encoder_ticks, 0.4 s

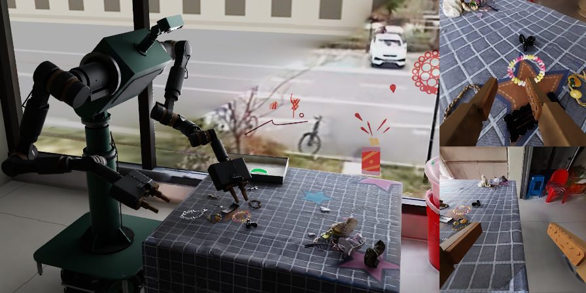R joints 109 -91 76 123 -29 -30 -157, 350 -433 129, 93 -1 -37, -1 -100 1, 72. L joints -141 -135 129 -60 38 45 -11, 529 -152 51, 59 -49 -64, -64 -76 -1, 29. Camera 1005 -1675 832, -32 88 -34, 94 34 0
3283,1013,2918,3443,1718,1709,263,72,444,512,3510,1370,2483,2564,1926,29

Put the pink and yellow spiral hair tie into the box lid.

3280,1015,2921,3442,1719,1714,263,72,348,508,3448,1530,2507,2475,1847,29
